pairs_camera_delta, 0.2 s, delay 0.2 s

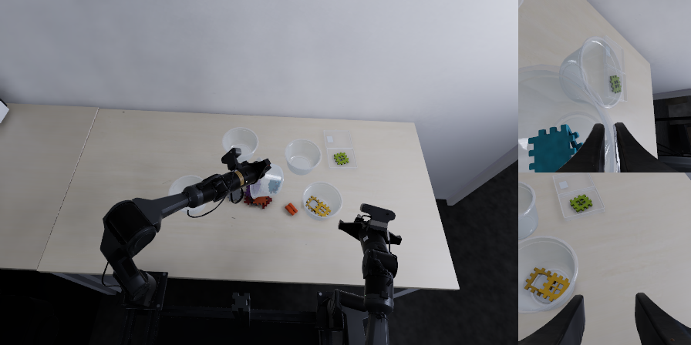R 310 140 892, 19 -29 94, 96 25 -11, 36. L 21 -17 1002, 64 -27 71, 59 -41 -69, 7. Camera 1052, 2 -50 -87

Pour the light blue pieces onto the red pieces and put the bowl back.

R: position x=+0 y=+0 z=+0 grip=+1 | L: position x=+10 y=+11 z=+2 rotation rx=-5.2 ry=+18.6 rz=-11.3 grip=-2
